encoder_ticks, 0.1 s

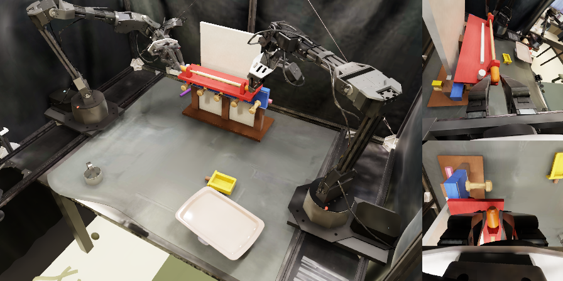R joints -33 -6 5 8 78 147, 175 -134 254, 1 25 -97, -100 -1 -1, 19. L joints 56 -16 35 -67 63 73, 173 143 246, -20 -86 -47, -92 1 39, 18. Camera -682 -461 855, 64 36 -68, 49 -87 0
1674,1977,2110,2136,2938,3717,19,2688,1864,2450,1281,2763,2878,18

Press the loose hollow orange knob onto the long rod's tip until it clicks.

1676,1978,2108,2136,2938,3719,29,2688,1864,2451,1281,2763,2878,28
